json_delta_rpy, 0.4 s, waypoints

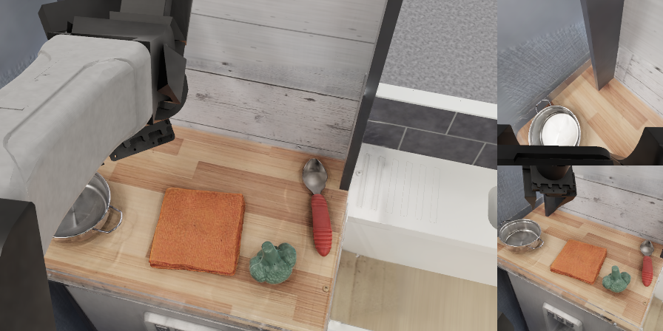R 297 109 108, 32 58 -75, 73 -66 -19, 47. Camera -12 -128 603, 55 14 -82, 25 -97 0

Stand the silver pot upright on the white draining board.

{"arm": {"position": {"x": -18.0, "y": 3.2, "z": -37.4}, "rotation": {"roll": -1.7, "pitch": 7.3, "yaw": 0.8}, "grip": 0.61}}
